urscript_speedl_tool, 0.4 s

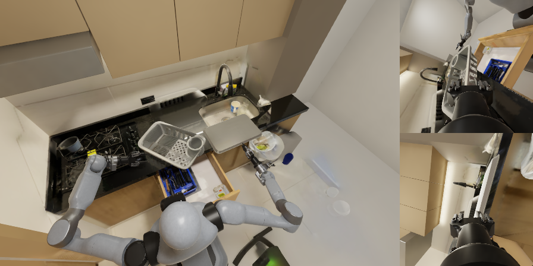R 332 1124 737, -50 -14 86, 14 96 23, 47. L -354 1027 574, 80 47 37, -17 78 -61, 49. Camera 1185, 0 80 61, 100 0 0

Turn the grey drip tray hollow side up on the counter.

speedl(in_tool([0.003, 0.069, -0.012, -0.15, 0.02, 0.30]), a=5) # right
rq_move(119) # right
speedl(in_tool([-0.011, -0.008, 0.036, -0.07, 0.02, 0.07]), a=5) # left
rq_move(118) # left
